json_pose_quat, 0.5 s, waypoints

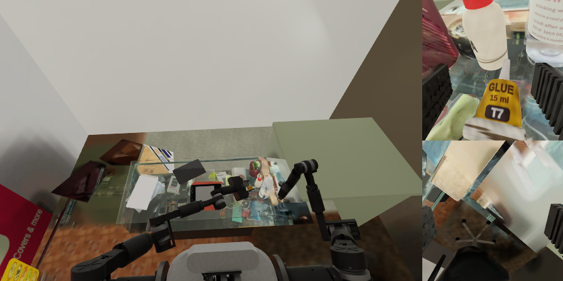R 483 -430 96, 0 0 -100, 67 -75 0, 80. L 567 -237 53, 35 -81 -47, -94 -30 -18, 58. Camera -43 21 1268, 64 -2 -77, -5 -100 -2
{"right": {"position": [0.483, -0.430, 0.096], "rotation": [0.000, 0.934, 0.356, -0.001], "gripper": 0.080}, "left": {"position": [0.567, -0.237, 0.053], "rotation": [0.237, 0.666, -0.542, 0.455], "gripper": 0.058}}

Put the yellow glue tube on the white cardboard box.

{"right": {"rotation": [0.000, 0.934, 0.356, -0.002]}, "left": {"position": [0.567, -0.242, 0.038], "rotation": [0.224, 0.660, -0.567, 0.438]}}
